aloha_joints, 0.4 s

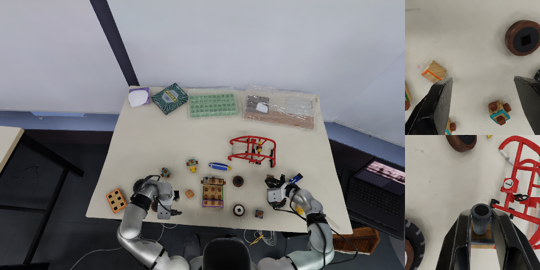R joints -60 -78 73 30 16 -40 28, 349 -218 94, 53 53 -66, 71 16 69, 18. L joints -102 78 -98 10 13 -68 -61, 253 211 103, 2 2 -100, -1 100 2, 57. Camera 71 60 1021, 48 2 -88, 4 -100 0
[-1.779, 1.359, -1.711, 0.174, 0.226, -1.188, -1.067, 0.71, -1.054, -1.355, 1.278, 0.518, 0.276, -0.699, 0.487, 0.22]

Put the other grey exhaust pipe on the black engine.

[-1.779, 1.359, -1.711, 0.174, 0.226, -1.188, -1.067, 0.71, -0.860, -1.458, 1.140, 0.116, 0.736, -0.341, 0.328, 0.03]
